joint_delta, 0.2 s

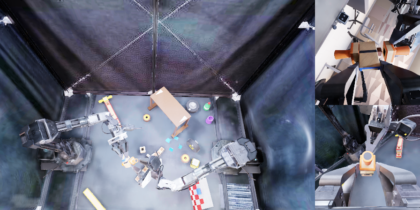R joints 26 14 3 -80 54 120, -81 82 267, 49 82 -30, 75 -57 -34, 31. L joints 31 -9 38 -73 81 0, -47 137 240, -83 -46 -31, -2 -54 84, 31. Camera -228 6 1245, 42 -3 -91, 1 -100 3

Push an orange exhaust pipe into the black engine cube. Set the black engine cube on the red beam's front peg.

R502505499499500506487 L500500500500500500487
